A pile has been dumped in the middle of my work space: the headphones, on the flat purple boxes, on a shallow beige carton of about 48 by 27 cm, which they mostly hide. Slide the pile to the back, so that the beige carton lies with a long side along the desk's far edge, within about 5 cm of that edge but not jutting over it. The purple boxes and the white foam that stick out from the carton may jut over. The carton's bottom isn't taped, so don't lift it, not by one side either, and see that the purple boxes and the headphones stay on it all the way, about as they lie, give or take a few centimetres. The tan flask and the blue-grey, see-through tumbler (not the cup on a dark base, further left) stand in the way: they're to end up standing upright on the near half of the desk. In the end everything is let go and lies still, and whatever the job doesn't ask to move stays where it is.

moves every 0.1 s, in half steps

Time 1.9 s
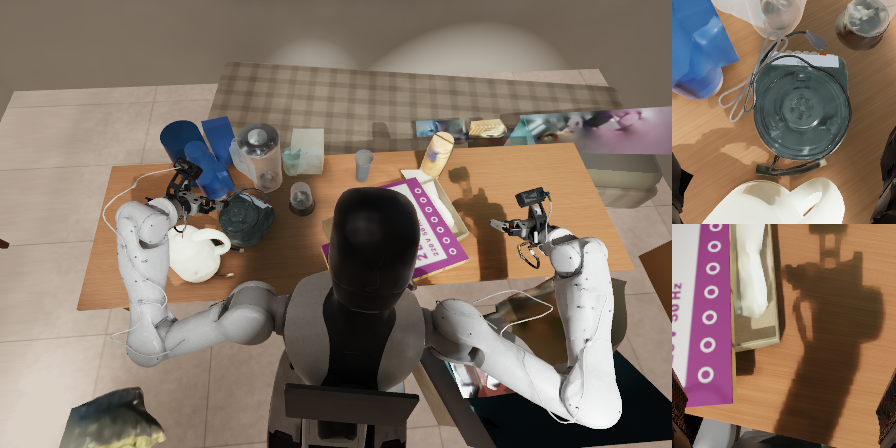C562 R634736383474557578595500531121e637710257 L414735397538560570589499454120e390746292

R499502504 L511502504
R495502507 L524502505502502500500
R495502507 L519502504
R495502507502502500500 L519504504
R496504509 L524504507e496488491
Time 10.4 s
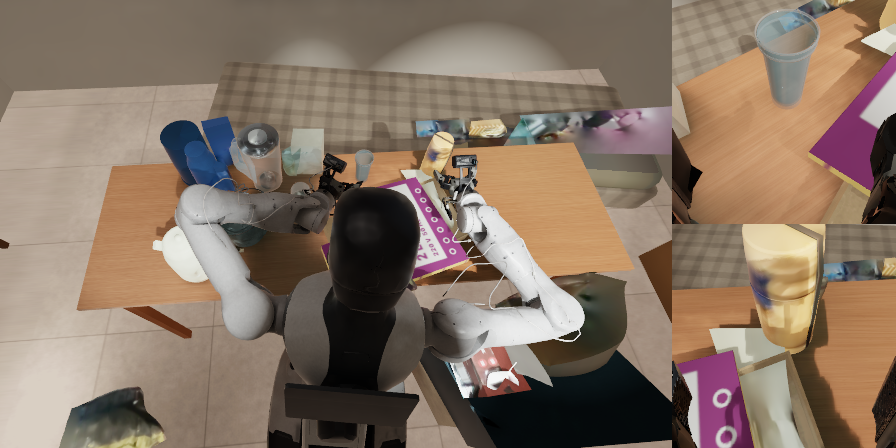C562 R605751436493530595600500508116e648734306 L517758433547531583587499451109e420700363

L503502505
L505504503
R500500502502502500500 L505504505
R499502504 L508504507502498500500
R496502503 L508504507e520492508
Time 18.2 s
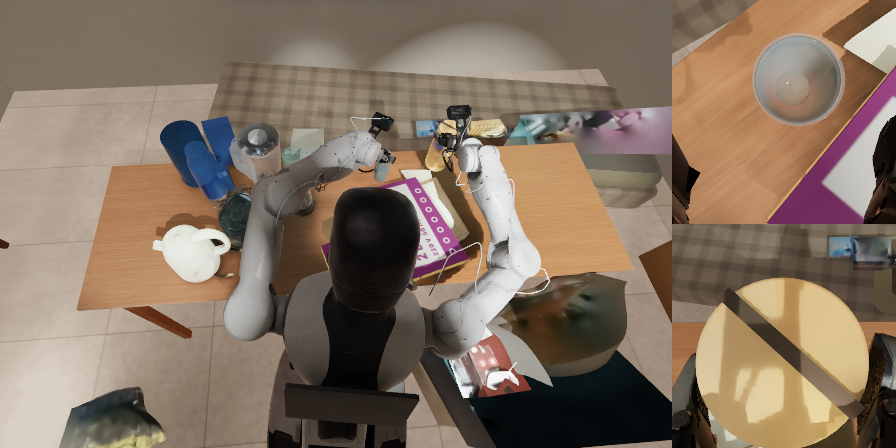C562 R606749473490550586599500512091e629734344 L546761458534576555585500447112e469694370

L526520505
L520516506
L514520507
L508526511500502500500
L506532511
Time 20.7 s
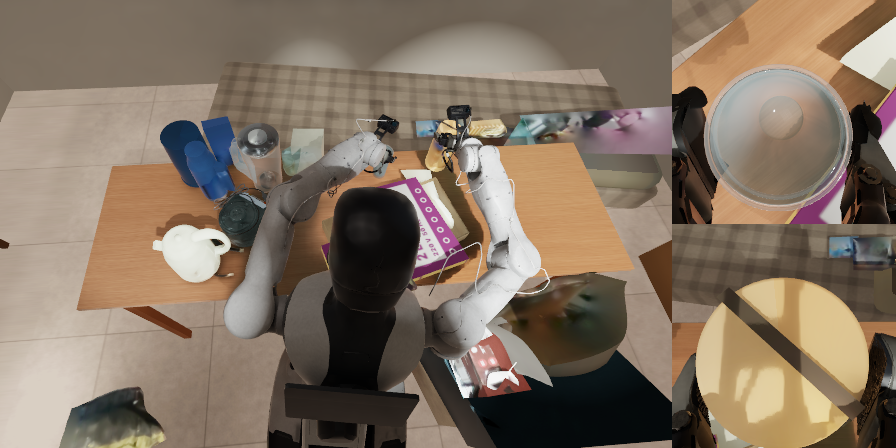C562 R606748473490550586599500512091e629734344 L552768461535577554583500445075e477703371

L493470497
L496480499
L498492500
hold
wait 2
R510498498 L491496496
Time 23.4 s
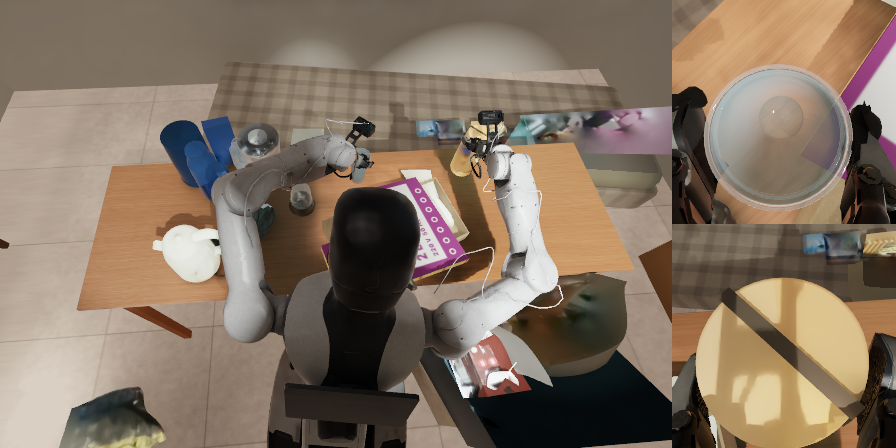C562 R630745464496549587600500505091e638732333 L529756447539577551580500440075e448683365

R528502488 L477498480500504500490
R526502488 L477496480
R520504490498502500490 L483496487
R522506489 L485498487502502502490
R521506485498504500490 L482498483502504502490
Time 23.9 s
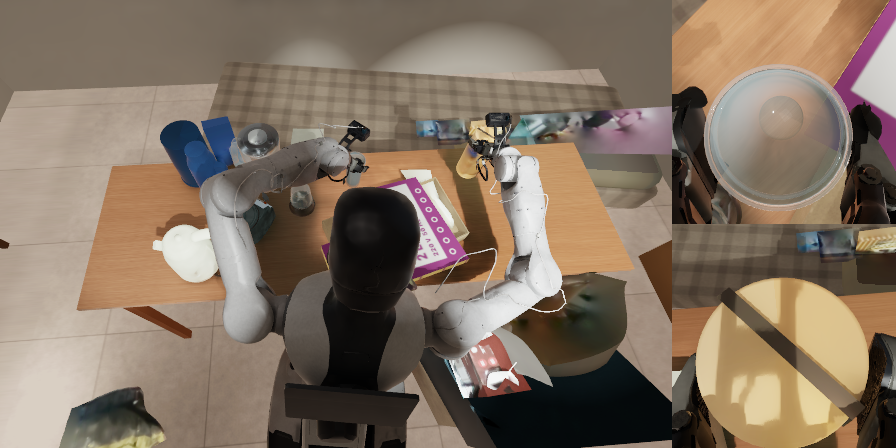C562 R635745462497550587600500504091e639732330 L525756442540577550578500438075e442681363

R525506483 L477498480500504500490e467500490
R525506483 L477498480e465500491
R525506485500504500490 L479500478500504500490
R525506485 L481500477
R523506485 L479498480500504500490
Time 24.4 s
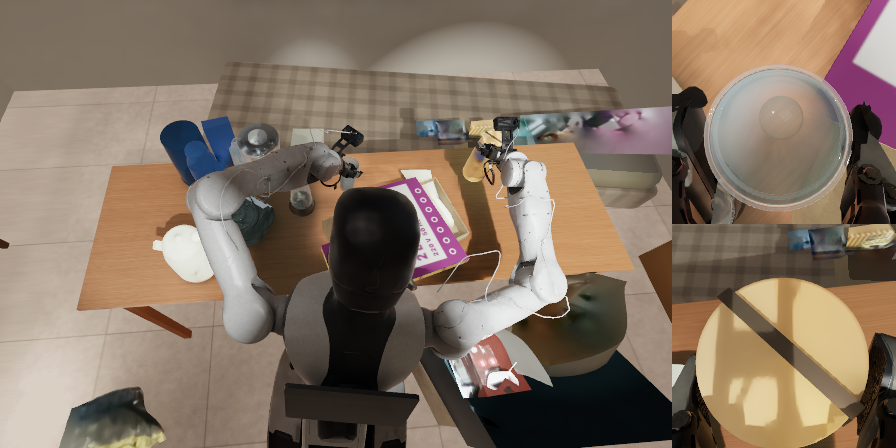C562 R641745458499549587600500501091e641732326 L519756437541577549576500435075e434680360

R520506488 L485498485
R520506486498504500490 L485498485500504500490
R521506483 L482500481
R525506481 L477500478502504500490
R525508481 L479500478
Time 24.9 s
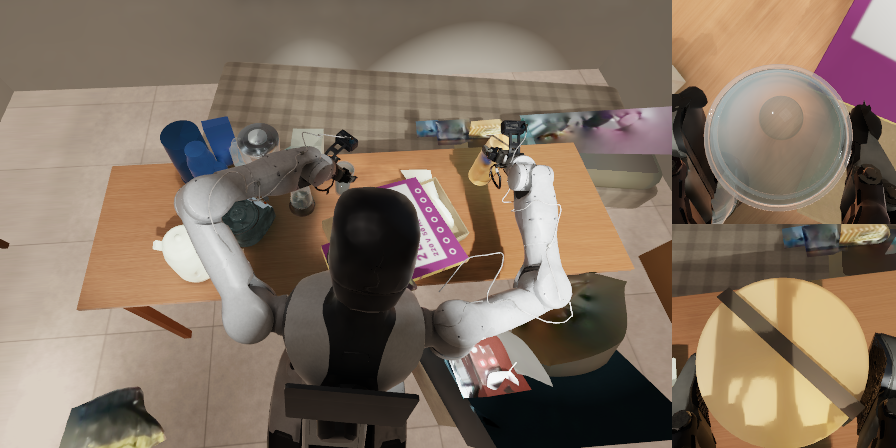C562 R646746454500550587600500500091e643732323 L515756432543577548574500433075e428680357

R523508481500504500490 L479500478500504500490
R523508481 L479498480
R523508481 L477498480500504500490
R519506484 L484500483
R519506484498502500490 L484500483500504500490
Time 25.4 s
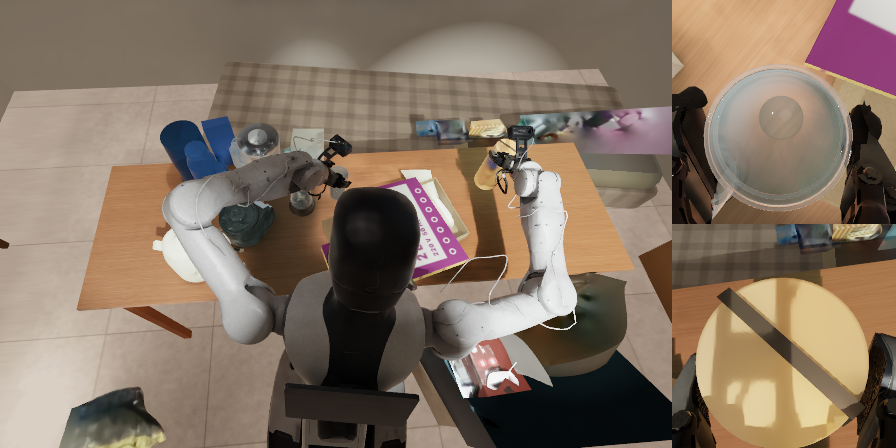C562 R651746450502549587600500498091e645732318 L510755427545577546572499431075e422679353

R521506483500504500490 L483500479500506502490
R525508481 L481500477500506502490
R525508481 L481500475500506500490
R523508481498502500490 L481500477
R523506481 L481500477500504500490
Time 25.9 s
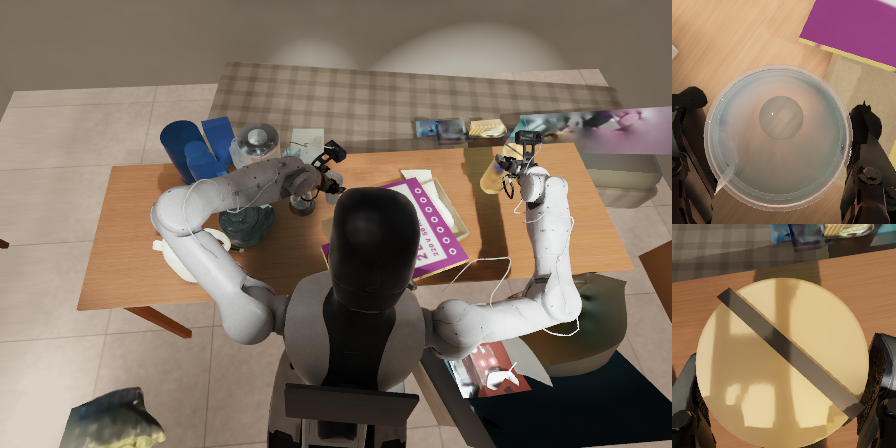C562 R656747446503549587600500496091e646731314 L506755421547577544569500427075e417679349

R523506481498504500490 L483500475502506500490
R520506486 L486500482
R520506486 L486502482500506500490
R521506483500502500490 L485500479500508500490
R525506481 L483502475500508500490
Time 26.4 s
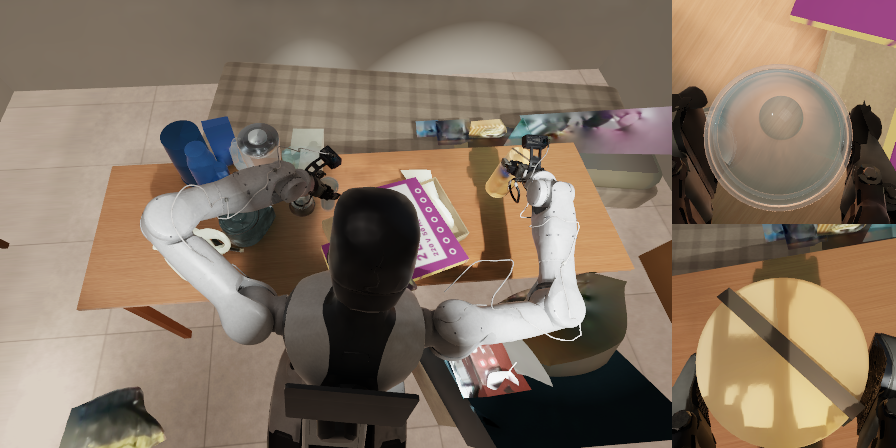C562 R661747442505549587600500494091e647731310 L502755415549577541565500424075e411681344

R523508481500504498490 L485502475500508500490
R525508481 L485502475500506500490
R525508481 L485500475500506500490
R525508481498504500490 L485500475500508502490
R519508484 L486500482500506502490
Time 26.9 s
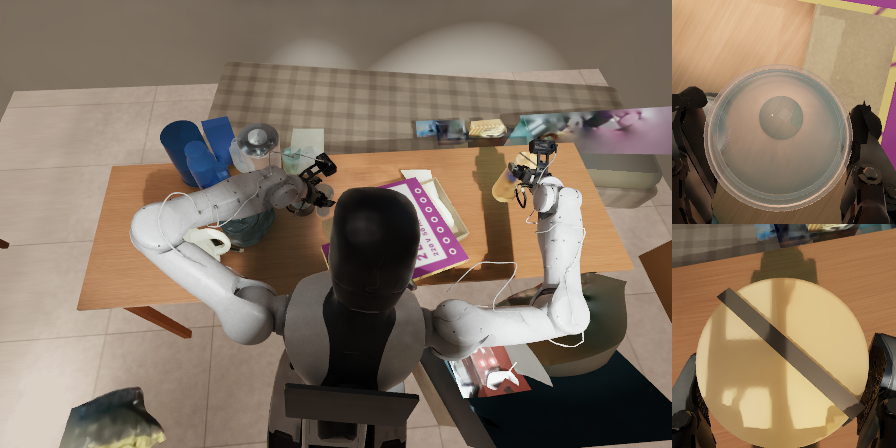C562 R666748437507549587600499492091e648730306 L498756409551577538560500420075e406683339

R519508484 L488500480500506500490e478518484
R521508483 L487502476500508500490e474520481
R527510480498504500490 L486502474500508498490
R527510480 L485502475500508500490
R524510479 L485500475500508500490
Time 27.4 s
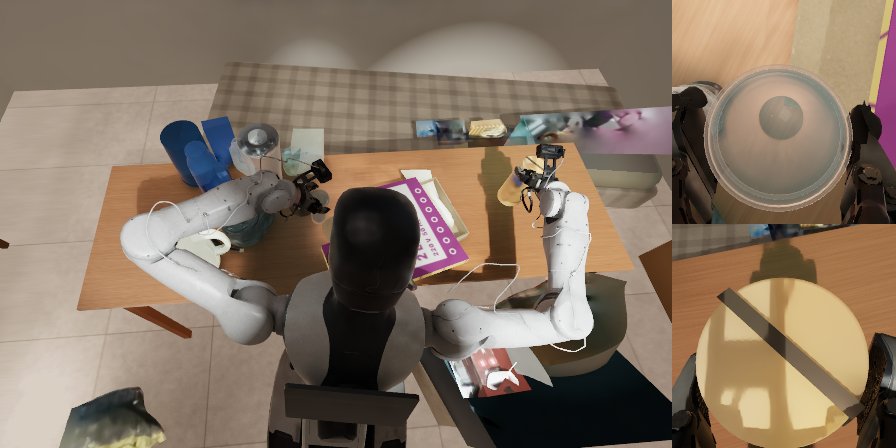C562 R671748434509549586600500490091e649729303 L495756404554577535555500416075e401686335

R525510481498502500490 L486500474500508500490
R527510480 L485500475502508500490
R521508483500504500490 L488500480502506500490
R521508483 L490502480500506500490
R521510481 L487504478500508500490
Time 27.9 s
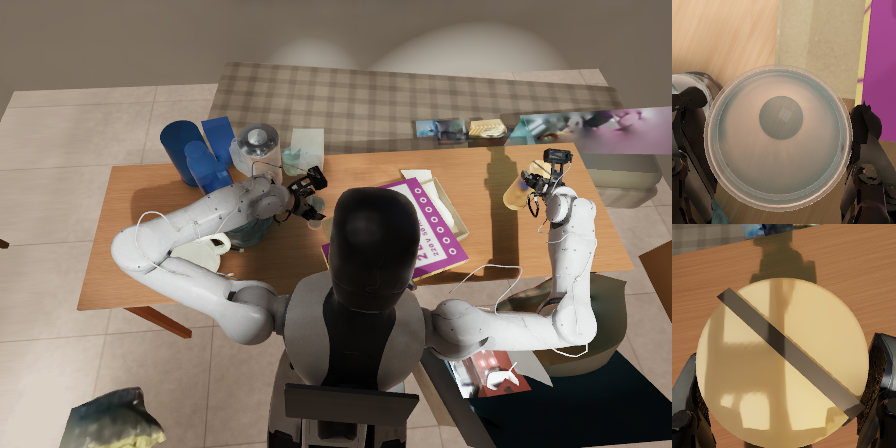C562 R676749430510549587599500489091e649728300 L492756398556577532549500413075e396690330

R524510479498504500490 L485504475500508500490
R528510478 L485502475500508500490
R527510480 L486502474500508500490
R525510481498504500490 L486502474500508500490
R526510478 L486502474500508500490
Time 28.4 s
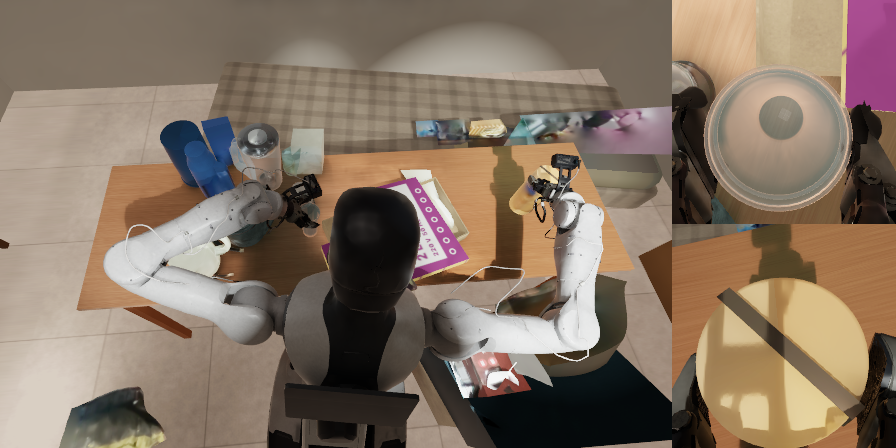C562 R681750425512549586599500487091e649727297 L488757391558577527542500409075e391696325

R521508483 L490502482
R521508483 L490504484500506498490
R523510481498504500490 L489508478500510500490
R528510478 L487510476500508500490
R527510480 L488510474500508500490
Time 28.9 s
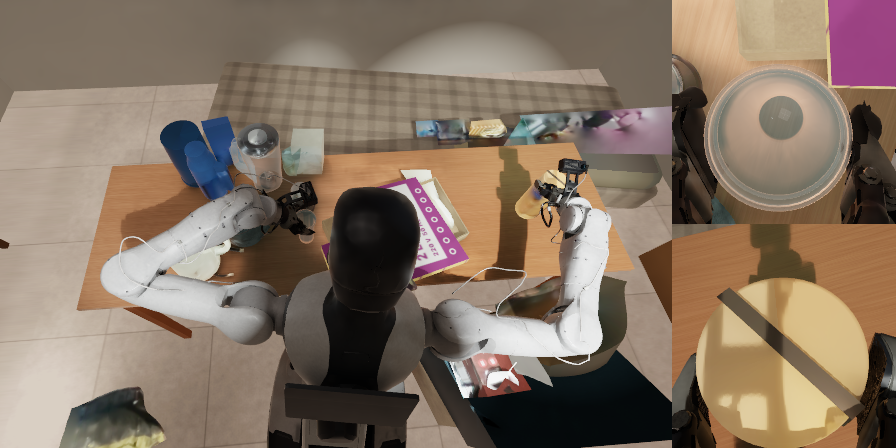C562 R686750421513550586599500485091e649726294 L485759385560577523536500407075e388704320

R527510480500504500490 L489510476500510500490
R526510478 L489510476500510498490
R526510476 L489510476500508498490
R519508484 L492506483
R520508486498504500490 L495508485502506500490
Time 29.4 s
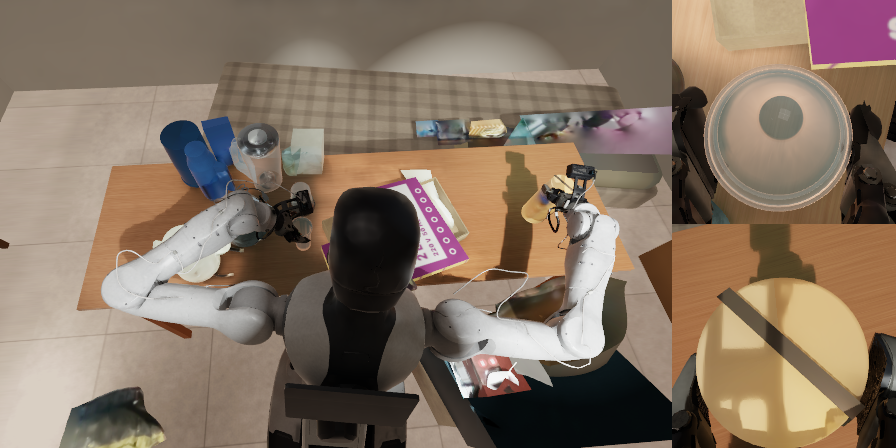C562 R691751417515549586599500483091e649725291 L482761380562577518529500404075e385713315

R519510484 L492514481502508500490
R525512481 L491518477500510500490
R527512480498504500490 L491518475498510500490
R525512481 L491520475498508500490
R523510481 L491520477500508500490
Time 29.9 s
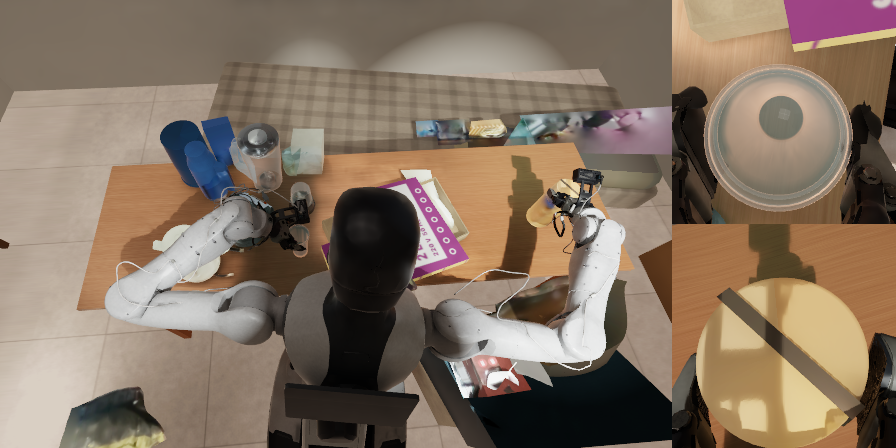C562 R696752414516549586598500482091e649725290 L480765375562577514522500402075e385721311

R521510481498504500490 L494516479500508500490
R519514484 L495516485
R516516487 L496518489500504498490
R512518489 L498520488500504498490
R512516489 L498518488498504500490
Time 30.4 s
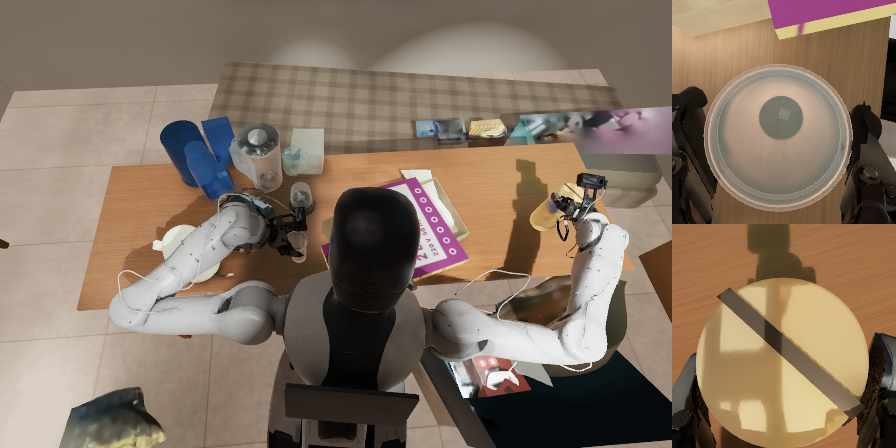C562 R699754411517549585598500481091e649724289 L479769371563577511517501401075e385728307

R512516489 L498516488
R512514489 L496514491500504500490
R511512492498504500490 L498514490
R509512492 L498512492
R505512495 L499512494
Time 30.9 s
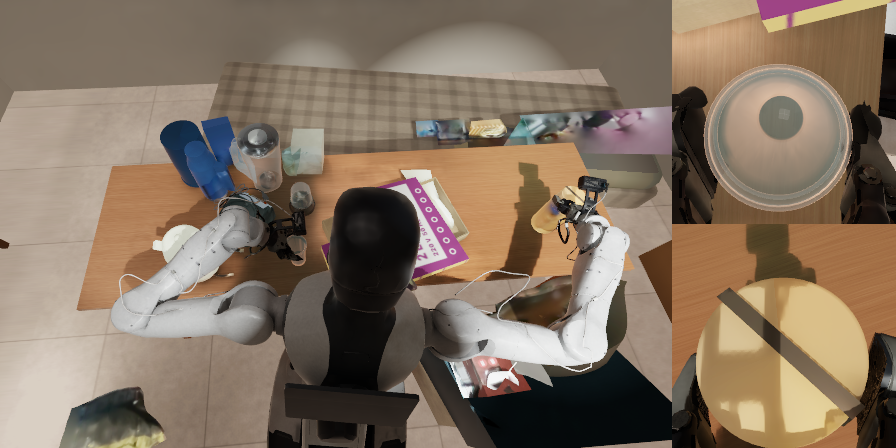C562 R701756409518550585598500479091e649724288 L478772369564577510515501401075e385731305

R503514495 L499512496
R503514495 L500512498
R503514495 L502512498498502500490e498492502
R504514497 L500512498
R504514497 L498514498
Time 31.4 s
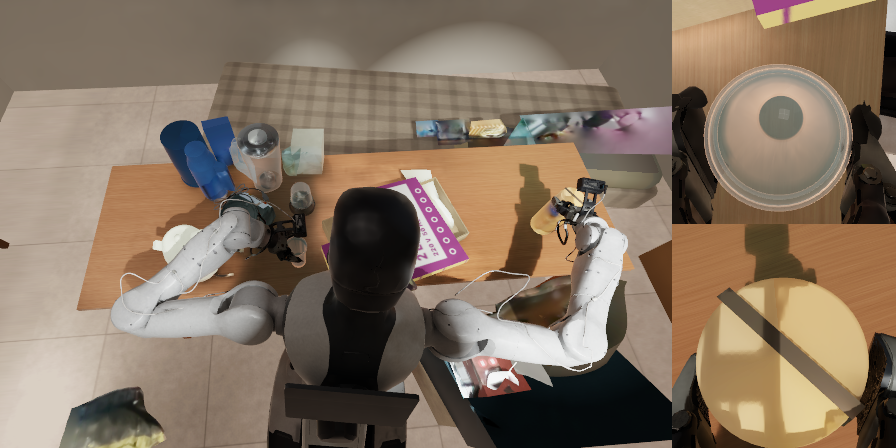C562 R701758409518550585598500479091e649724288 L478774369563577509514500401075e385731305

R503514495 L498512498
R501514496 L498510498
R502514498 L500510500
R502514498 L500512500
R502514498 L498512500
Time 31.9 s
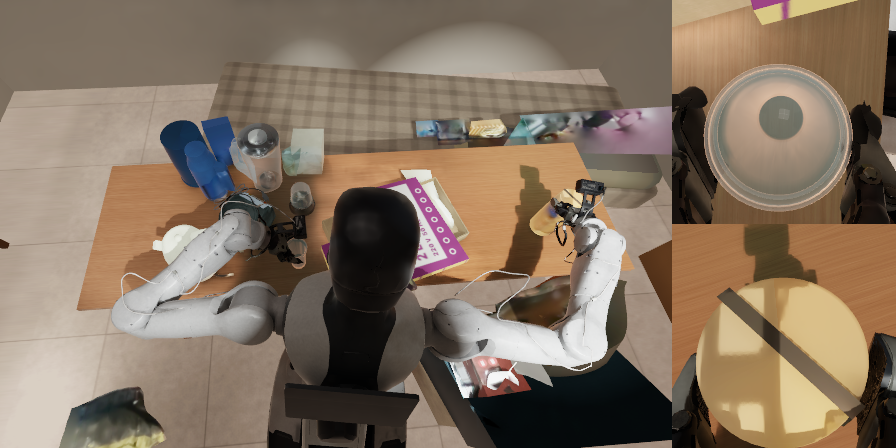C562 R702760409518550585598500479091e649724288 L478776368564577509514500401075e385731304

R502512498 L498508500
R502508498 L498506500
R502506498 L496506501
R502506498 L496506501
R502504498 L496506499
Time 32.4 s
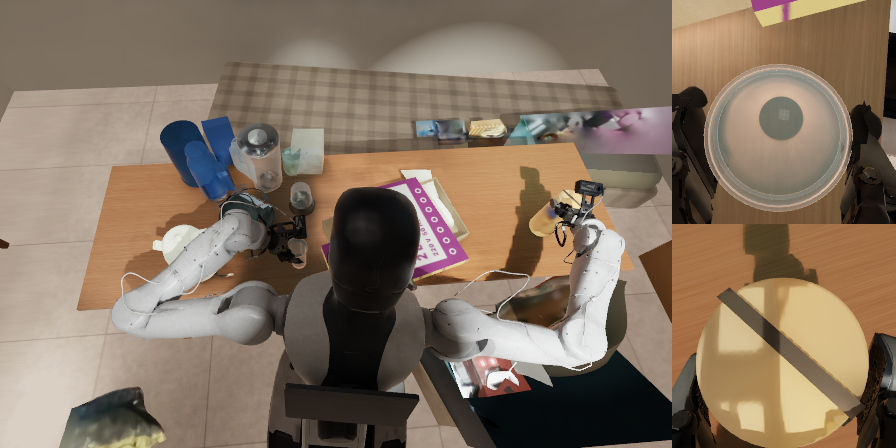C562 R702761409518550585598500479091e649724288 L478776369564576509514500401075e385731304

L496506499
L496506499
L498506498
L498506498
L498506498
L496506499
L496506499
L498506498
R500500500500500500530 L496506501500500502536
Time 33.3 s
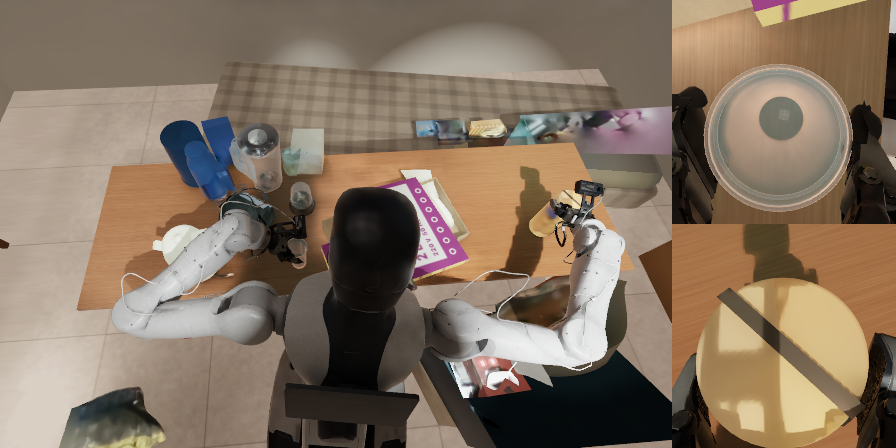C562 R702761409518550585598500479091e649724288 L478776369564576509514500401075e385731304

R500498500500500500530 L496504501498500502536
R500498498500500500524 L500500498498500500527
R500500498500500500506 L500498500500500500508
R499490494 L498490502
R496480491 L499484504
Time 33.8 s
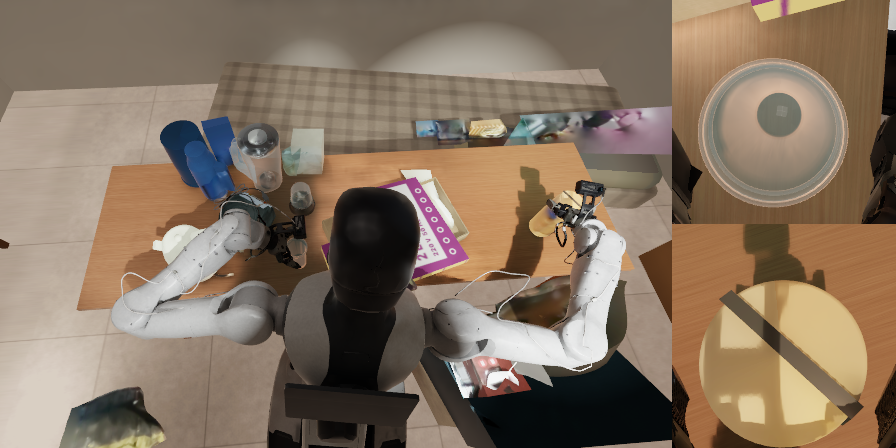C562 R701760408518550585598500479119e649724287 L478776368563577508514499401109e385731305

R498470488 L499478506
R498468488 L499476504
R498468488 L499476504
R498470488 L499476504
R498470488 L500476502
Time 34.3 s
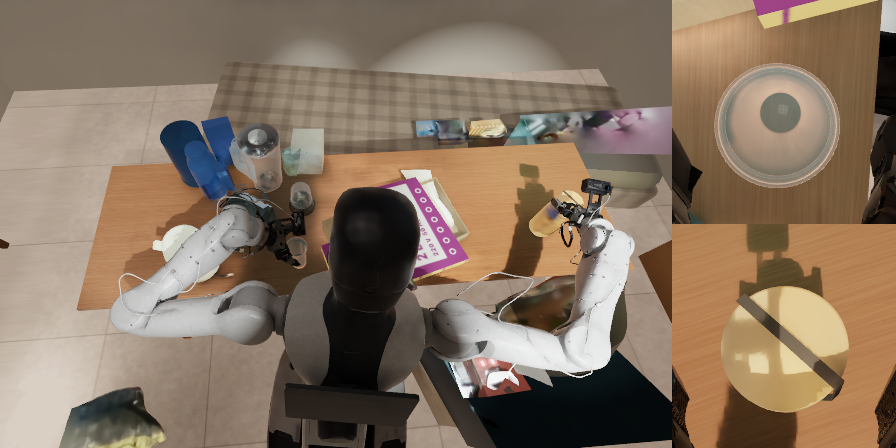C562 R701753405518550585598500479119e648722284 L477771369564577508514499401109e385730305

R498470488 L501476504
R500478492 L500482502
R496480491 L501480504
R489478488500498502500 L503476505504500501500
R487472488500496502500 L502472508
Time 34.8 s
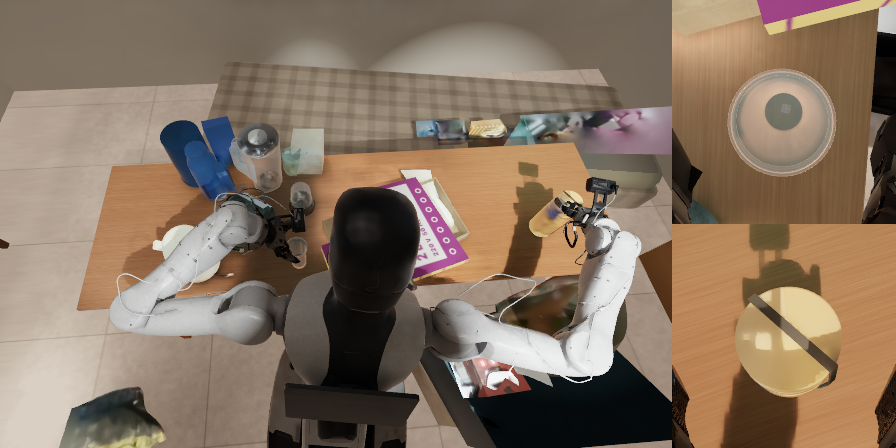C562 R699748402517550585598501480119e648721281 L478766369563577509514500401109e385728306

R487472488 L503472505504502501500
R487472488498496502500 L502472508
R490478490 L500478508504500501500
R484486491500494502500 L502484512507500503500
R474496491499492504500 L507486513509500502500
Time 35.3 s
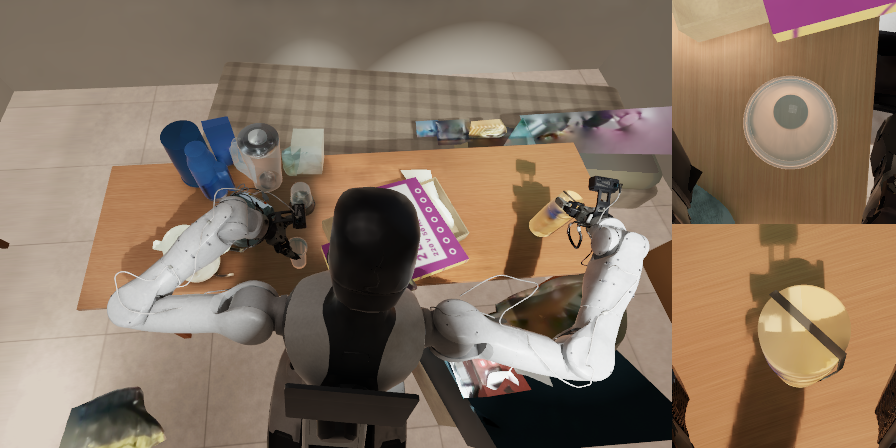C562 R695743399512551585599503484119e647721279 L478762371562578511513504401109e385725308

R472500492497492505500 L507488515509500502500
R472500492495490505500 L507488513509500502500
R470498492495490505500 L507488513509502504500
R478494494499494504500 L508490509507502503500
R478500494498494502460 L507494513507500503478
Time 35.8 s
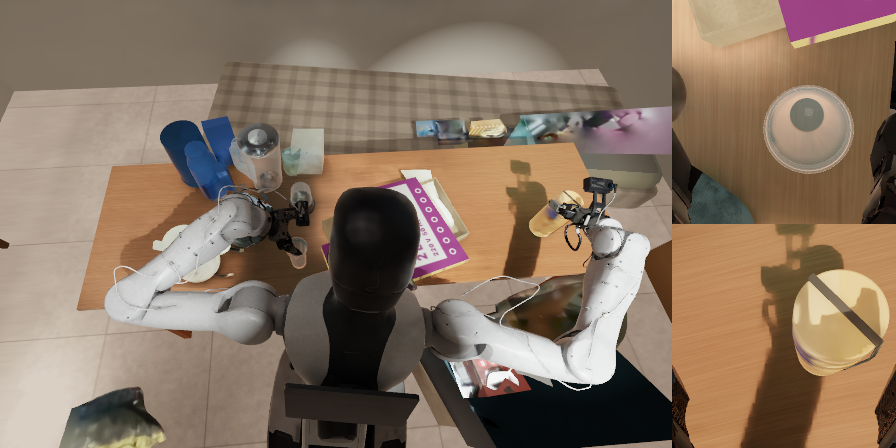C562 R689743398504554584599507491113e647720278 L480759374560578516513510401106e385721311

R474506493496492503460 L507498515509500504478
R470508494495490505460 L509498514509502504485
R470508494495490505460 L511498514509502504500
R472506494497492505460 L510500516509502504500
R470506494497492505460 L509500514509502504500
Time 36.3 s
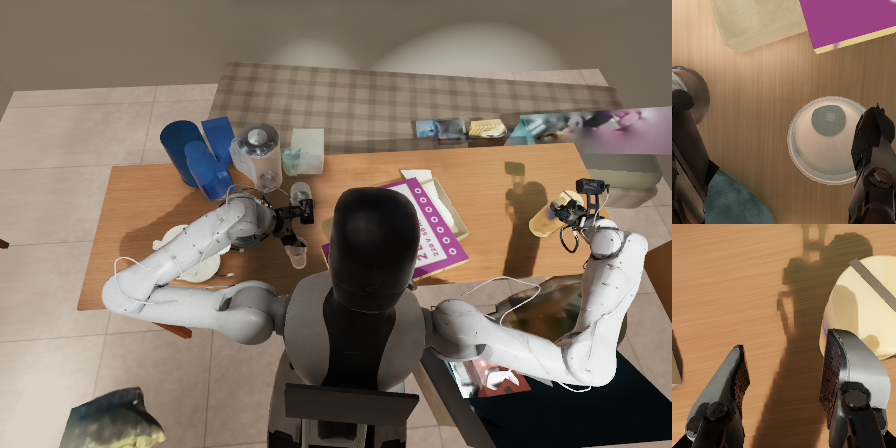C562 R682744396495557582599511498039e647720277 L482759378558579522512518402088e385715314

R480508494496494503460 L506500509505500505500
R481510496496494503468 L506500509505500505500
R476514495495492503484 L508500511507502505500
R472518494495492503500 L509500512507502505500
R472518494495492503500 L509500512507502505500
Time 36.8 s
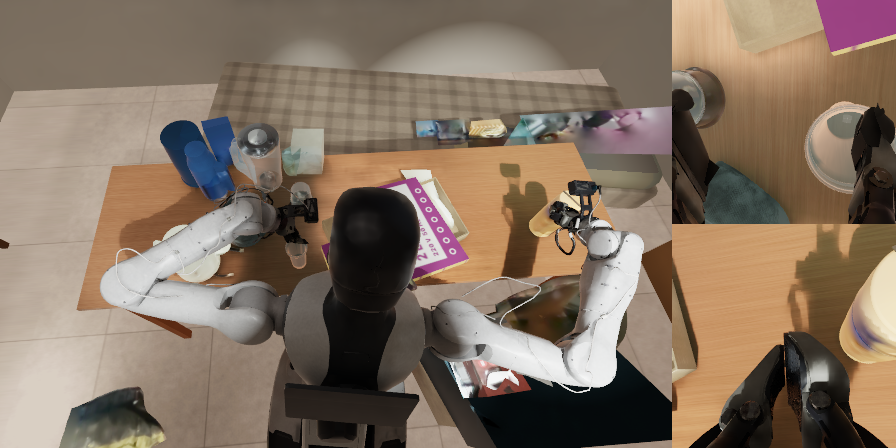C562 R676747395488559580599514504000e647719276 L483759381555580526511524403088e386709317

R472518494495492503500 L509500512507502505500
R474518493495492503500 L507500515507502505500
R474518493495492503500 L507500515507500505500
R476520495495492503500 L507500515507500505500
R476522495495492503500 L509500512505502505500
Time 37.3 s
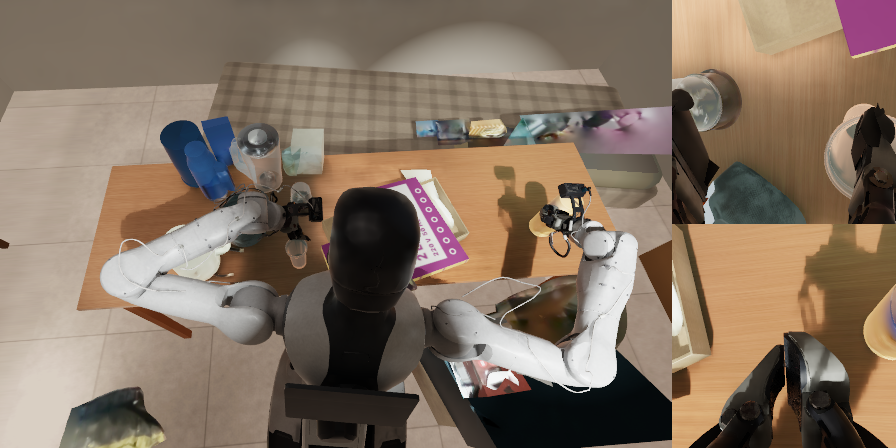C562 R670750394481562576598517510000e646719276 L485760385551580530509530405088e388703320

R476524495495494503500 L506500511505502505500
R474522493495494503500 L507498513507500505500
R474522493495492503500 L507498513507500505500
R476522493494492501500 L509500512506502507500
R476524495494492501500 L509500512505502505500
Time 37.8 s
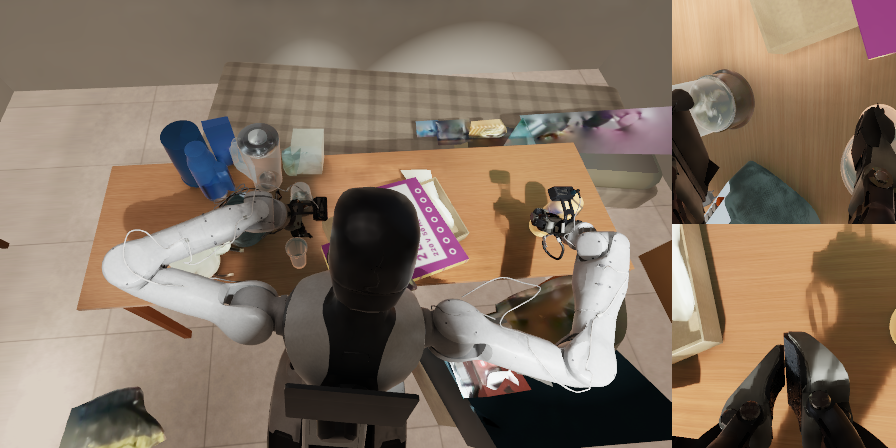C562 R664755393476564573597519516000e646719276 L486760388548581533507535406088e391697324

R479520496495494503500 L506498511505502503500
R478520494495494503500 L506500511505502505500
R476520495494494501500 L507500515505500505500
R474522493494492501500 L507500515505500505500
R474522493495492503500 L507500513505502505500
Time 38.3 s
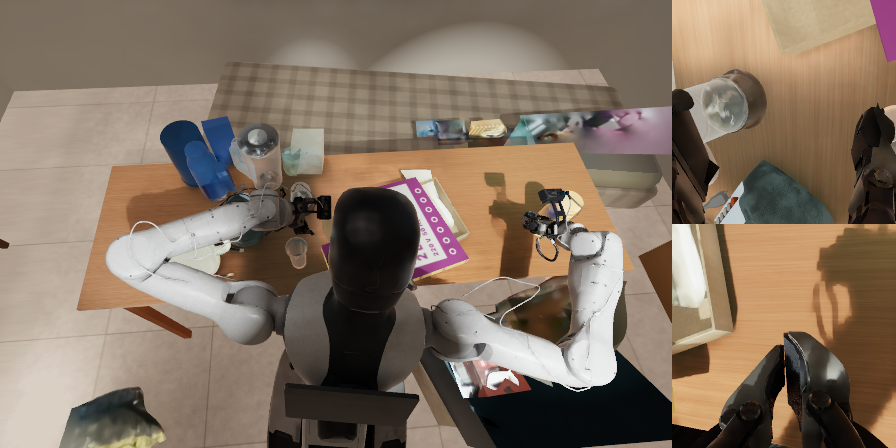C562 R658759391470566569596522520000e646719276 L488760391544582536505538408088e394692327

R474524493495494503500 L507500513505502505500
R474524495494494501500 L507500515505502505500
R474522495494492501500 L509500514506502507500
R480518494494494501500 L506498511505500505500
R478520494494494501500 L506502511505502505500
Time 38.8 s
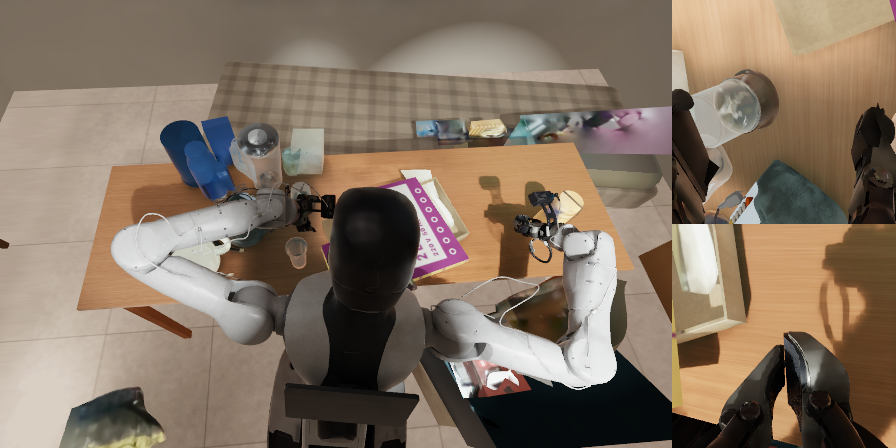C562 R653764390466569564594524524000e647719277 L489760394541583539502542409088e397688331

R476522495494494501500 L506506511505502505500
R474524495494492501500 L506508511503502505500
R474522493494492501500 L506510511503502505500
R474522493494492501500 L507508513505500505500
R474522493494494501500 L508508511505500505500
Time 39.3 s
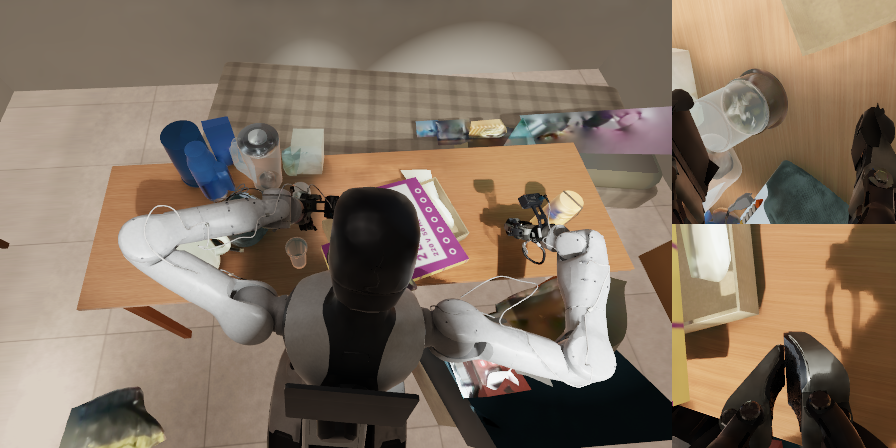C562 R647768389462571559592526529000e647719277 L490763396537583542499545411088e401685335

R474524493494494501500 L508508511503502505500
R480520494496494501500 L506508509503502505500
R481518496496494501500 L504510511503502505500
R476520495494494501500 L506514509503502505500
R474524493494492501500 L506518509503502505500
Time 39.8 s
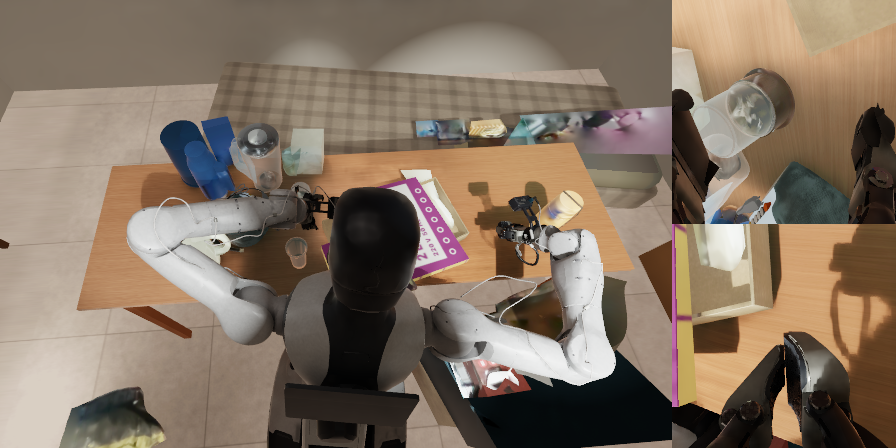C562 R642772388458572555590528532000e647720278 L491766399533584544496548412088e405683339

R474524493494492499500 L506518507503502505500
R474522493494494499500 L506518509503502505500
R474522493494494501500 L506518509503502505500
R476522493494494501500 L506518509503502505500
R480520494494494499500 L506514507
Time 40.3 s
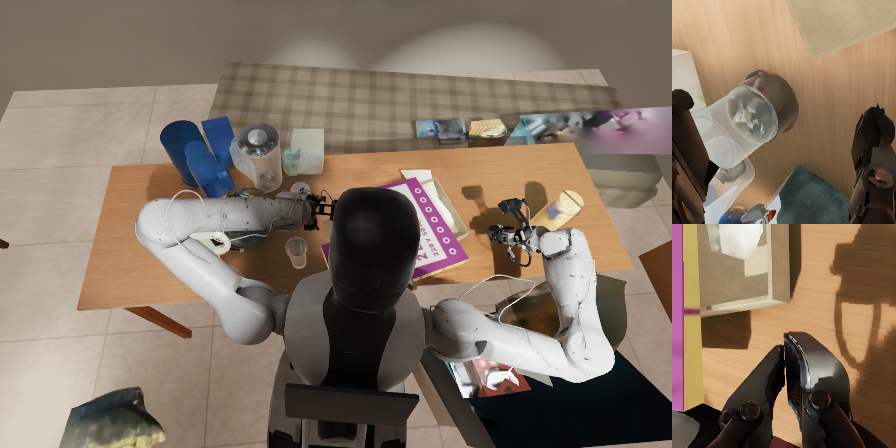C562 R636777387455574550589530536000e647720280 L492770400529584545492549413088e409682343

R480518494496494499500 L505514505501500504500
R481518496496494501500 L505514505
R481518496496494501500 L505512505501502504500
R483516495496496499500 L503510505
R485514495496496499500 L503510505503502504500
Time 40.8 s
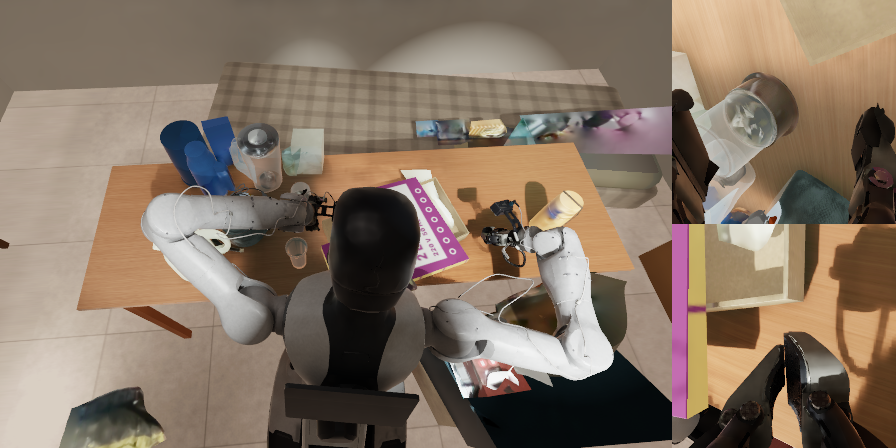C562 R632780386453576545587530539000e648721281 L493774402527585546490550414088e412681346

R485514495 L503510505
R487514495496496501500 L503510504
R489512496 L503508504500500502500
R491510496496498501500 L503506504
R491510496 L503506504503500504500
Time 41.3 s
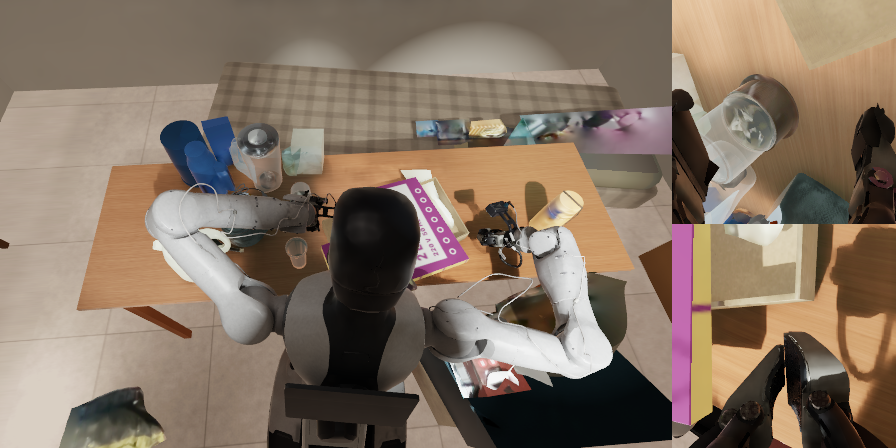C562 R629783385452577542586532540000e648721282 L493776402525585547489550414088e414682348

R489510496498498498500 L503504504
R489510498498496498500 L504506501
R493506497 L505504503
R495508497 L503504504500502502500
R493508497 L503502504
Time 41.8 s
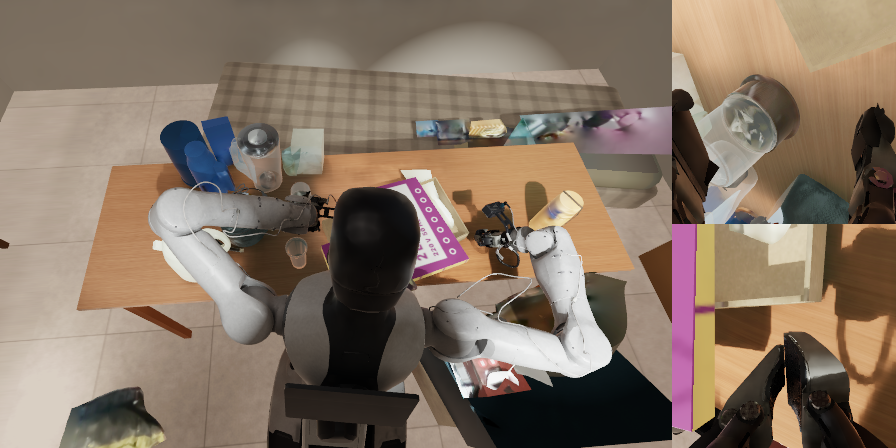C562 R627784385452577541585531542000e648721283 L493777403524585547488551415088e416681350

R491510496498498500500 L505504503
R491508496496498501500 L505504503
R491510496496496499500 L505504503500502502500
R491510498 L503504504
R494508499 L503504504
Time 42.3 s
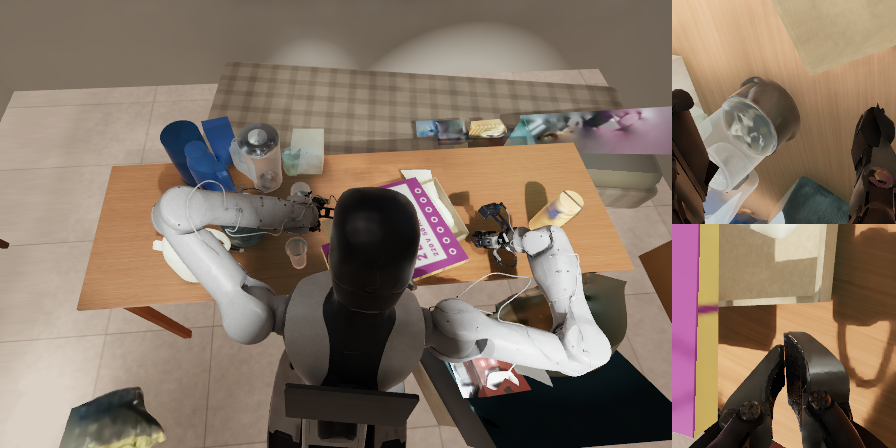C562 R626786385451578539585532543000e648722284 L494778403523585547487551415088e417681351

R496504499
R498504498
hold
hold
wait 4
R500508500 L502506502
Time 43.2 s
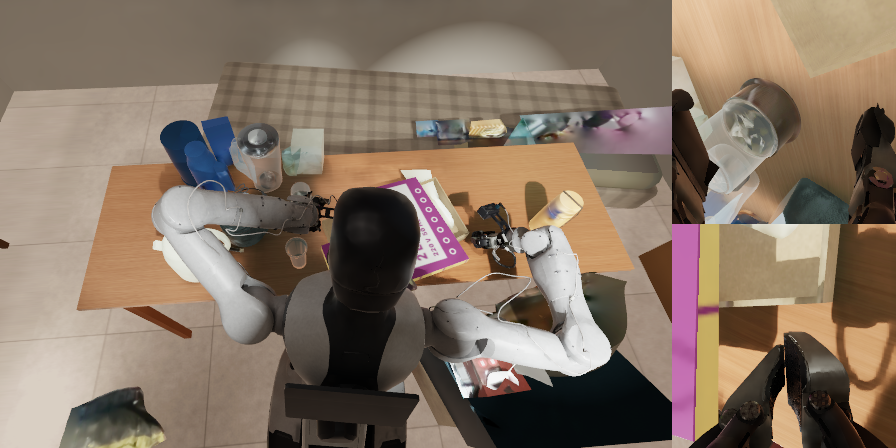C562 R625786384451578538585532543000e648722284 L494779404523585547487551415088e417682351

R500516500 L504512501
R500524498 L504522501
R502528498 L502526502
R502530500 L500530500
R502530500 L500530502
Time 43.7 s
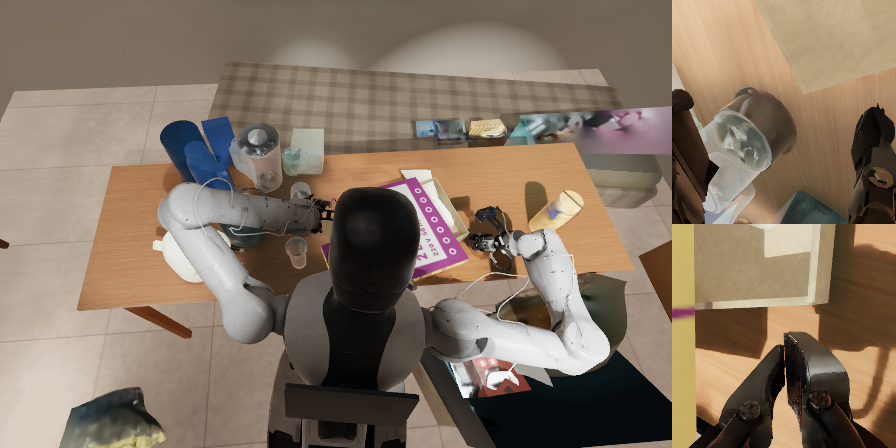C562 R625793385451578539585532543000e648723285 L495784405524585547487551415088e420684354

R500520500 L500520500
R500520500 L502520502
R499524504 L507524505
R498528502 L507530503
R497518507 L509520506
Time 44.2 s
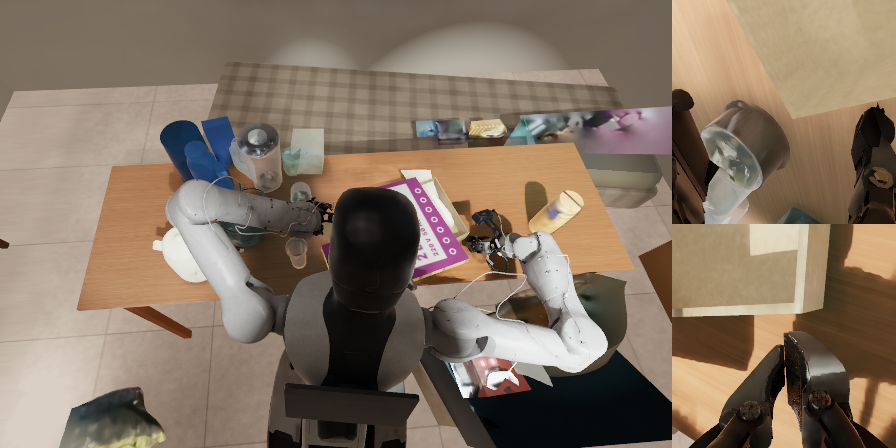C562 R625798385451578538585532543000e649724287 L496790405523585547487551415088e423686358

R498510511 L513512512
R501504514500502500500 L514504520
R507500515 L513502524500500502500
R507498515500504500500 L514500528
R504496511 L513496524
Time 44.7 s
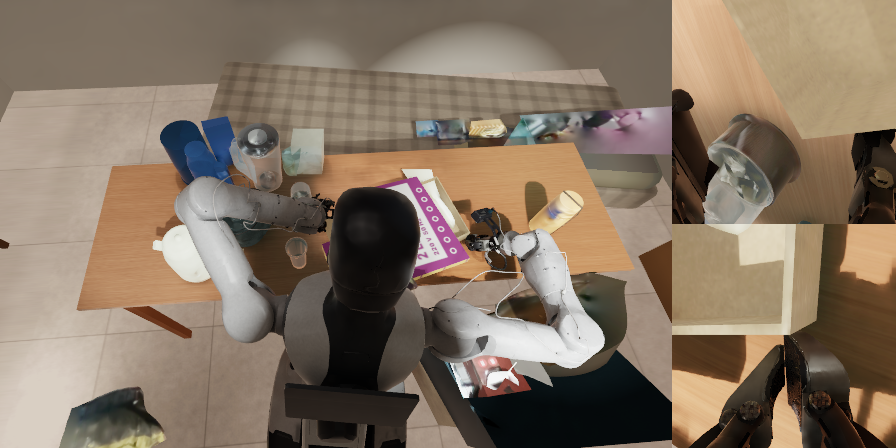C562 R626800388452579538585532541000e649725290 L499792410522586547486550415088e427688361

R505494513 L513494524
R507494515500504502500 L514494526500500500500
R508494517 L517494531
R508494517502504500500 L517494533
R505494513 L515494525500500498500
